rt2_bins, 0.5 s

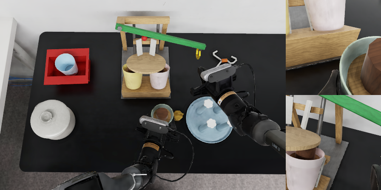R 421 -201 202, 82 31 -49, 35 -94 -1, 0. L 293 -77 100, 80 -32 -50, -32 -94 9, 71. Camera 149 -6 859, 28 -1 -96, -2 -100 0

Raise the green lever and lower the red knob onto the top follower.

0 169 146 102 135 110 150 255 122 107 171 98 159 98 104
